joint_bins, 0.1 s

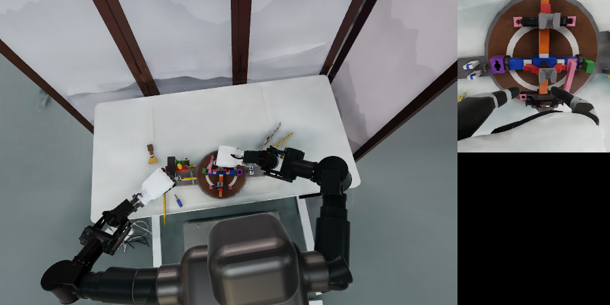R joints 87 -14 -15 75 -100 1 8, 412 21 131, 1 1 -100, 13 99 1, 35, tips -31 128 185, -36 178 193, -34 130 137, -57 133 135, -75 133 133. L joints -15 63 -44 -100 114 29 -23, 340 207 189, 14 -54 -83, 39 -74 54, 22, tips 47 129 181, 53 168 189, 48 129 136, 70 130 131, 89 132 128. Camera 40 19 1244, 36 -2 -93, -8 -100 -2

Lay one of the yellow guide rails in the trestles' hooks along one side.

128 128 128 128 128 128 128 111 128 128 128 128 128 128 128 128 128 128 128 128 128 128 128 128 129 129 131 129 129 124 53 128 128 128 128 128 128 128 128 128 128 128 128 128 128 128
